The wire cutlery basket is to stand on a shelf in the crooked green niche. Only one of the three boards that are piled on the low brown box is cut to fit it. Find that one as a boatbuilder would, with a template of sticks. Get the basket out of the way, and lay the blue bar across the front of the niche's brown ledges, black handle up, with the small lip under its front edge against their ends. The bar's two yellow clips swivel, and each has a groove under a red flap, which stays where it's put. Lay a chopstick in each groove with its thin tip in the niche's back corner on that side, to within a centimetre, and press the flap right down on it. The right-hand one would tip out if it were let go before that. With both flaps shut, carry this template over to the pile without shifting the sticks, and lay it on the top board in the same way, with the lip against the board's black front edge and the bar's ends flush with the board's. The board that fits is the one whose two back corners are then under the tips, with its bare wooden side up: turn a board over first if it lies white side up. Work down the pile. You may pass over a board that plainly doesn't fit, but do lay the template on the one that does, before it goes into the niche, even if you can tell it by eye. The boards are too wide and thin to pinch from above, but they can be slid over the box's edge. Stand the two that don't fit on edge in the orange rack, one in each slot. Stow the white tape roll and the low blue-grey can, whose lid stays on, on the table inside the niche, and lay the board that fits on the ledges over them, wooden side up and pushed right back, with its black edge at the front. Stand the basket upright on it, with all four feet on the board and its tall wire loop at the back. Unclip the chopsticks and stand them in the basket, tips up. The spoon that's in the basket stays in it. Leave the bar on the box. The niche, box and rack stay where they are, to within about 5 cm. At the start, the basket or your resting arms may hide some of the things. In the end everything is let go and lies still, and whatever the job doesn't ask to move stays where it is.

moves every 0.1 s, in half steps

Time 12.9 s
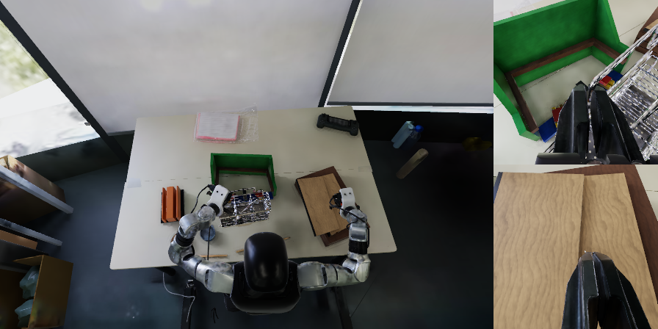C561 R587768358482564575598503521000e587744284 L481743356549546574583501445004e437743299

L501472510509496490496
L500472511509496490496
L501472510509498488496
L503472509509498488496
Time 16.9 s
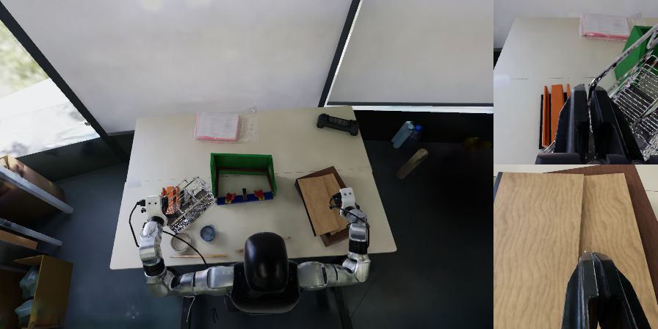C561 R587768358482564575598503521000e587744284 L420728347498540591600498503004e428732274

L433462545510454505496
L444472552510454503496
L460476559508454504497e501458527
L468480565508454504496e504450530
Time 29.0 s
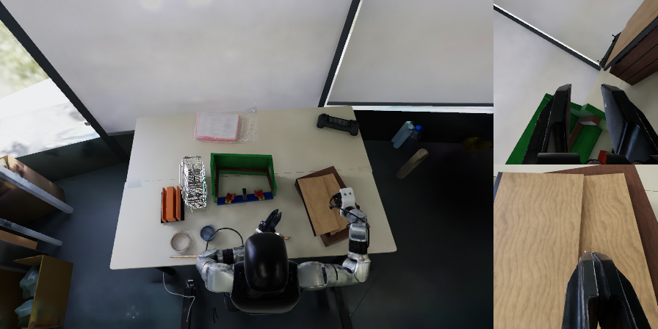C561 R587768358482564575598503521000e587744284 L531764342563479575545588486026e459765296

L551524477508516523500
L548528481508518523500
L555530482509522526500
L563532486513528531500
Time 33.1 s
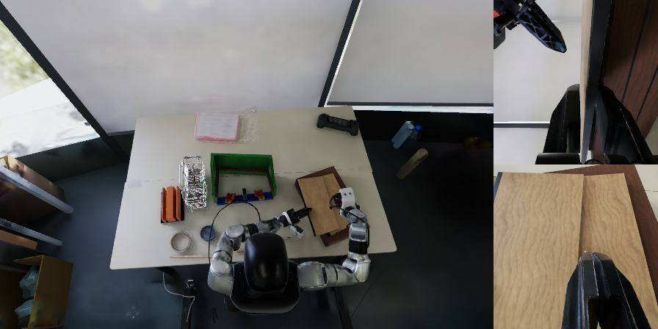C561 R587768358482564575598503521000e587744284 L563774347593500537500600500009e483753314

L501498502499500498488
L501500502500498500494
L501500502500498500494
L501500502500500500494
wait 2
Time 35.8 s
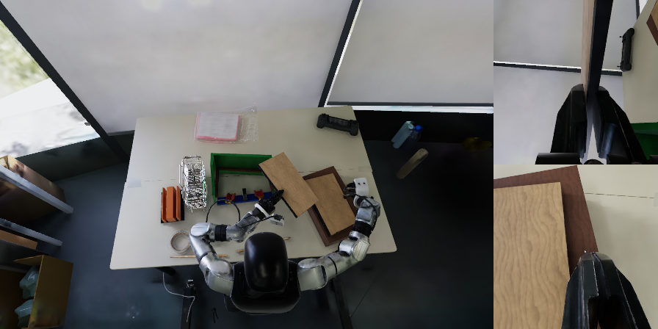C561 R605771369488567573599501515000e585737298 L530734353574491567510599502006e453744314

R497500503 L443440508500486481494e474504482
R494500502 L439448509496486478494e473512473
L431446508497486473494
L439452507498488477494
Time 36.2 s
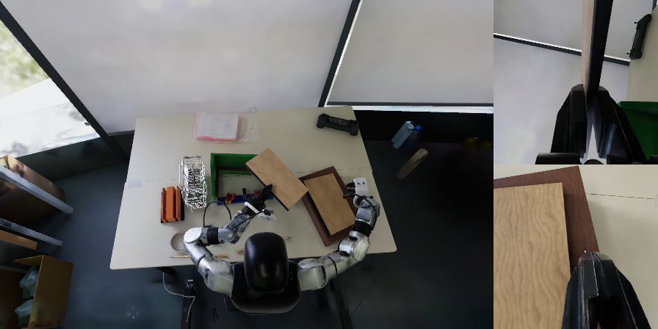C561 R604771369488567573599501516000e585737299 L519727355566487574522598498006e448745309

L440454504497492473494
L432456505493492469494
L440464504495492474494
L439460501496494472494
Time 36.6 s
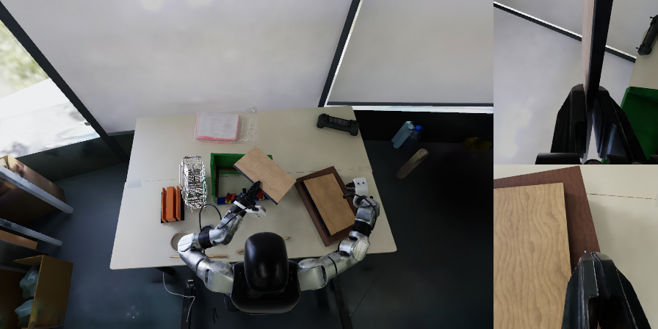C561 R604771369487567573599501516000e585737299 L508723356560482578537593493006e443747303

L432462501496492470494
L439468503495492474494
L439462501497494473494
L430464502494492470494
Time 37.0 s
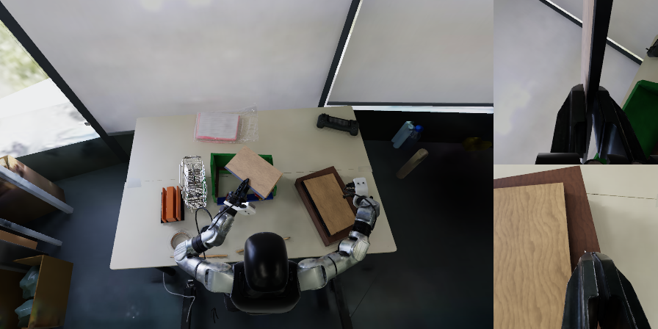C561 R604771369487567573599501516000e585737299 L497719357553477582553584489006e440749298

L439470503495492474494
L437468503495492474494
L431468503492492471494
L437474503491492476494
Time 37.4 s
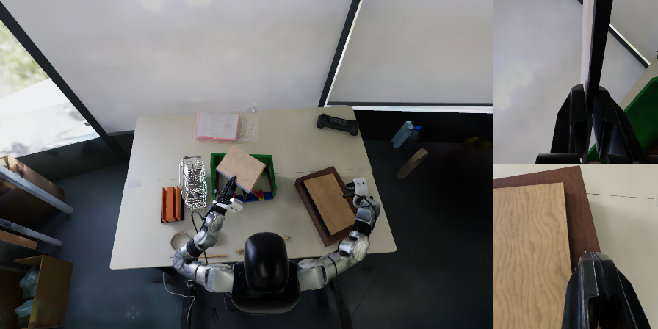C561 R604771369487567573599501516000e585737299 L486714358545474586567573487006e439752293

L436474504491492476494
L428476507490492472494
L436482506491492476494
L434480506489490474494
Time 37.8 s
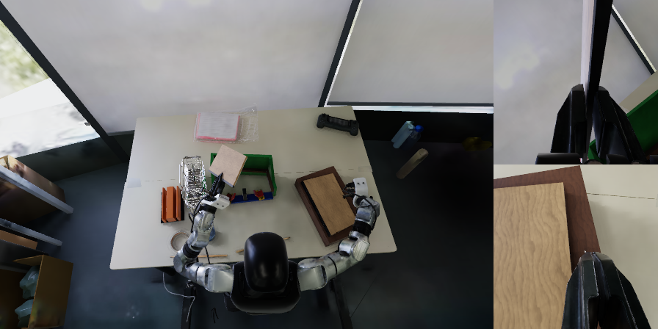C561 R604771369487567573599501516000e585737299 L475710359537472589579560486006e440753292

L428480507486490473494
L436484506489492476494
L436482504489492474494
L430480506488492472494
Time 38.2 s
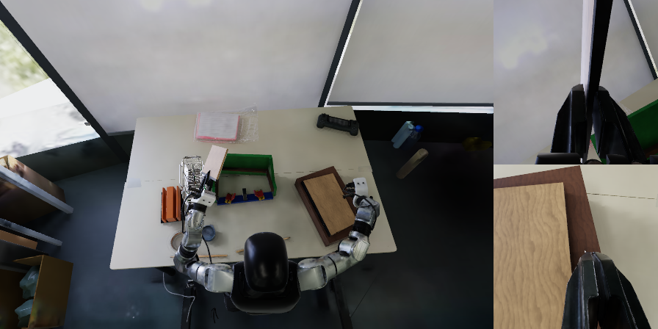C561 R604771369487567573599501516000e585737299 L464706360528473592588545486006e440753293

L438484505487492477494
L436486506487492475494
L430482506486492473494
L441484506487492477494
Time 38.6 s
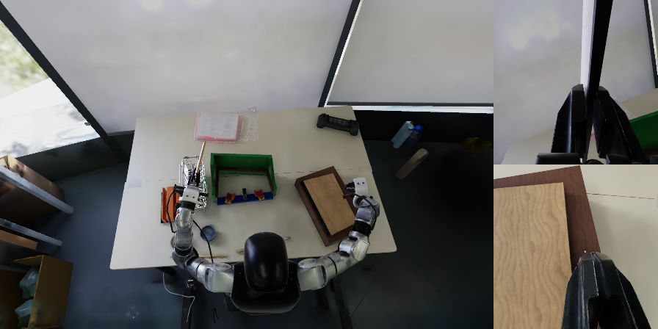C561 R604771369487567573599501516000e585737299 L453703361520476595595528487006e440750296

L436486506485492476494
L431484508484492474494
L438488505487492477494
L439490507487492475494
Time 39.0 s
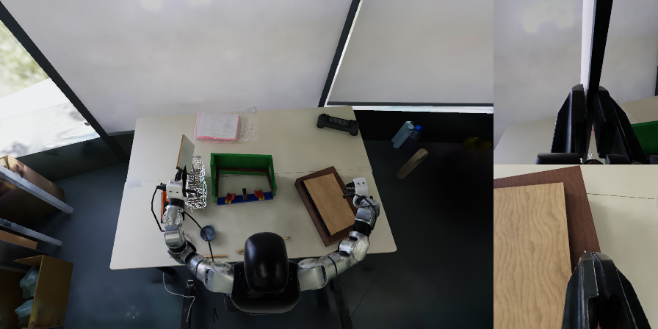C561 R604771369487567573599501516000e585737299 L442700362513480597599511490006e438744299

L432486507484492474494
L441486506486492478494e482460498
L438496505484492478494
L434500505482494474494
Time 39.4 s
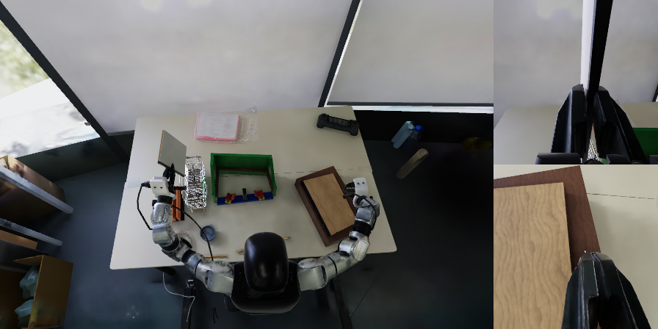C561 R604771369487567573599501516000e585737299 L431697363505487599600495494006e436738299

L448498504487494481494
L449512501486494486494
L444524499483492487494
L436540493480488490494
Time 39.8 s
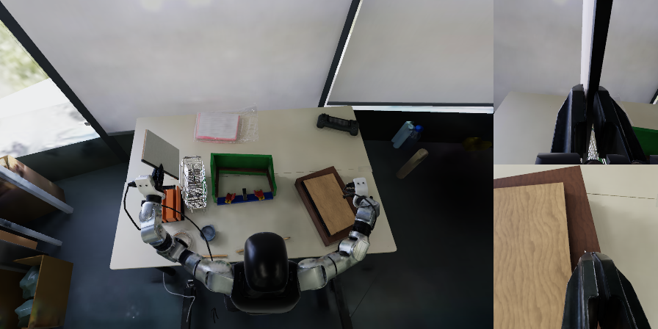C561 R604771369487567573599501516000e585737299 L421699363500495600599483499006e434734298

L437558491477488495494
L459546491484492502494
L466542487488492508494
L471550485490494512494
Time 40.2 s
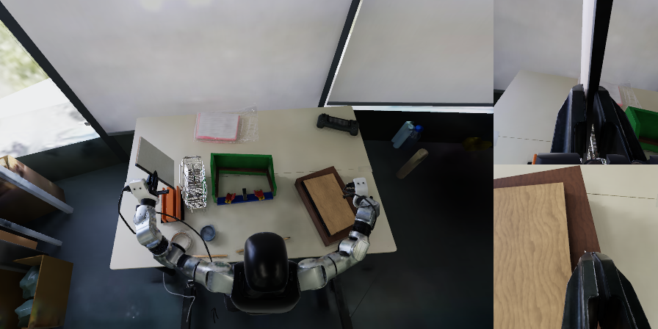C561 R604771369487567573599501516000e585737299 L414711362496508600598481505006e432735293

L467564480486492515494
L481532488494496513494
L481530488494496513494
L478542487490496514494
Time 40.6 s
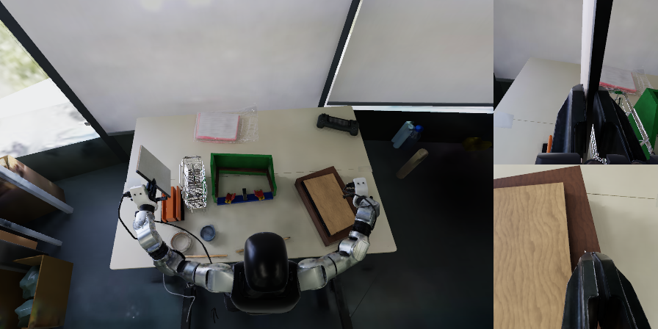C561 R604771369487567573599501516000e585737299 L410721359493515599599485509006e432739288

L472560482485494516494
L481536488491496516494
L483526489495496515494
L484524491494498513494
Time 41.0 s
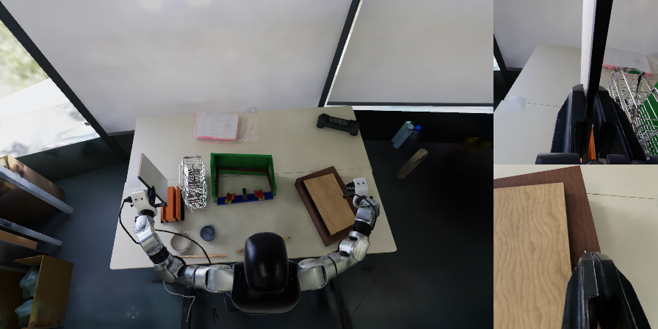C561 R604771369487567573599501516000e585737299 L406731357490521597599491512006e432743284

L483526489494498513494
L487520492496498512494
L489518493495498510494
L490510495495498510494
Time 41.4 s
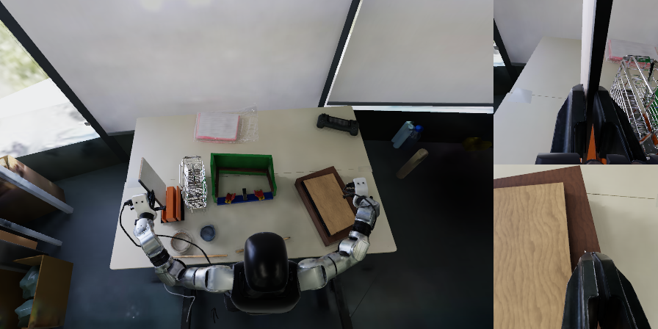C561 R604771369487567573599501516000e585737299 L404736356489524597599494513006e432745282

L492508494495498510494
L492510494494498508494
L492512494494498508494
L492510496496500508494
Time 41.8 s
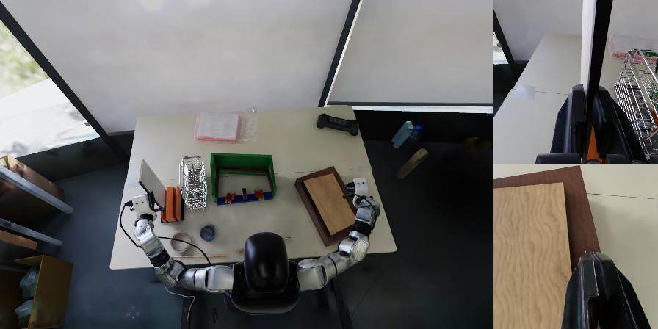C561 R604771369487567573599501516000e585737299 L403739355488526596599495514006e432745281

L494506496496500508494
L497500497498500507494
L497496497498500507494
L497494499498500507494
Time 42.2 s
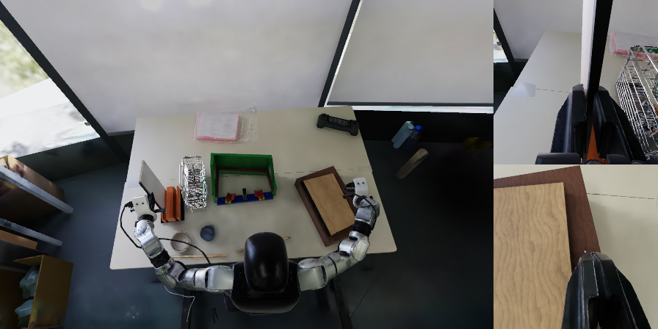C561 R604771369487567573599501516000e585737299 L403740355488526596599496514006e433746281

L497492499498500507494
L497494497498500507494
L497492497498500507494
L497490497499500509494
L497492497499500509494
L497492497499500509494
L497490499498500507494
L497490499498500507494
L497492499498500507494
L497492497498500507494
L497492497498500507494
L497492497498500507494
R499512503 L496494489500500511494
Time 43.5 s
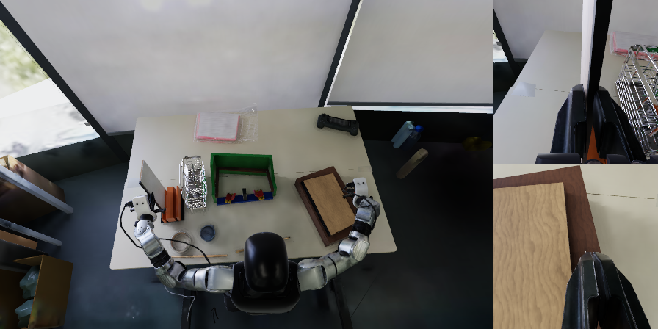C561 R604771369487567573599501516000e585737298 L403740355488527596599496514006e433746280

R497522503504502501500 L495496480501500515494
R497530503506502500500 L496506484502500512494
R497528503509500501500 L498516494503502508494
R494510508509498501500 L497526499
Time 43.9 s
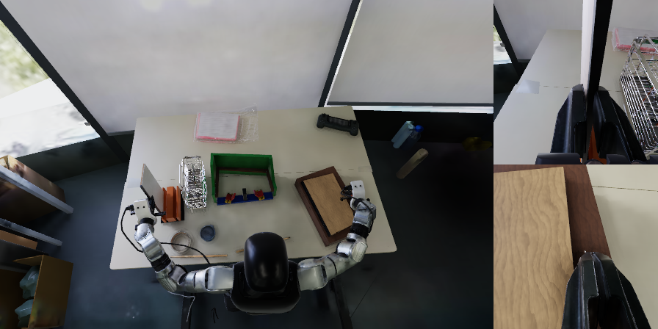C561 R603777369487565575599501516000e584740297 L402743353487525596599500513006e433748278

R499502504 L496532499
R489498498 L492542496497500499494
R474500492 L488556496495498493494
R459496493 L485570493492496490494
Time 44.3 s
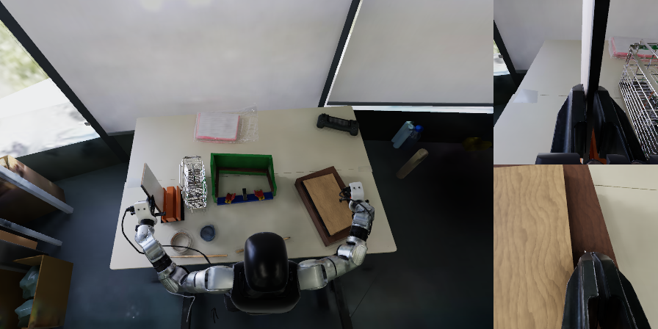C561 R602777368490565575599499515000e585742295 L402743354490517598599500511006e435750278

R455496493 L484580491488494490494
R467496497 L486576490483494489494
R471496496 L487574488480494490494
R473498495 L489574487475494490494
